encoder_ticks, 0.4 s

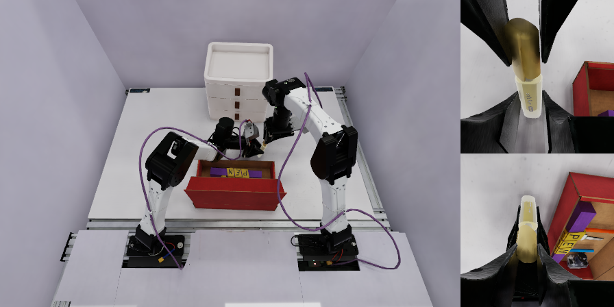R joints 23 124 120 -88 0 108, 371 -113 127, -6 -3 -100, -100 -8 6, 20. L joints -34 127 71 38 52 14, 369 -95 59, 5 -98 -20, -100 -5 1, 24. Camera -117 27 853, 51 1 -86, 0 -100 -2
2311,3462,3410,1042,2048,3280,20,1666,3496,2853,2478,2640,2212,24

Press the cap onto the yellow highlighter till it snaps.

2306,3448,3429,1019,2053,3297,4,1666,3496,2851,2470,2643,2213,0
